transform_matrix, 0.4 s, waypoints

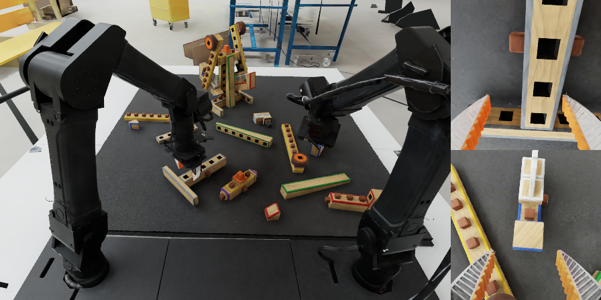R 387 -273 93, 51 -30 -81, -48 -88 3, 56. L 289 123 56, 0 1 -100, -70 -72 0, 63. Camera -218 11 557, 77 0 -64, 1 -100 1
right matrix: 0.717 -0.475 0.509 0.387 -0.371 -0.879 -0.299 -0.273 0.590 0.025 -0.807 0.093; gripper: 0.056
left matrix: 0.717 -0.697 0.000 0.289 -0.697 -0.717 0.005 0.123 -0.004 -0.003 -1.000 0.056; gripper: 0.063

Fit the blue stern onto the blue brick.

right matrix: 0.599 -0.544 0.587 0.409 -0.384 -0.839 -0.385 -0.287 0.702 0.005 -0.712 0.052
left matrix: 0.877 -0.480 -0.015 0.320 -0.479 -0.872 -0.097 0.137 0.033 0.092 -0.995 0.110
